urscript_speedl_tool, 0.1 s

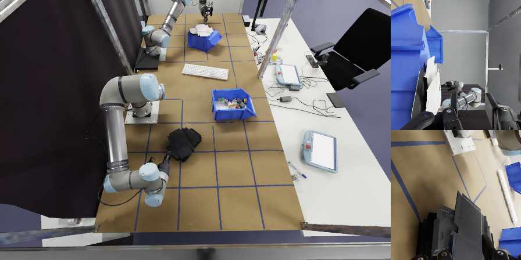R -174 887 339, 5 48 88, 36 -83 43, 36. L 108 807 1774, 16 -8 -98, 4 -100 8, 35. Camera 1018, -1 87 49, 100 1 0

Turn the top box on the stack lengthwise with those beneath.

speedl(in_tool([0.043, -0.023, 0.024, -0.12, -0.24, 0.02]), a=5) # right
rq_move(151) # right
speedl(in_tool([0.000, 0.000, 0.000, 0.00, 0.00, 0.00]), a=5) # left
rq_move(152) # left
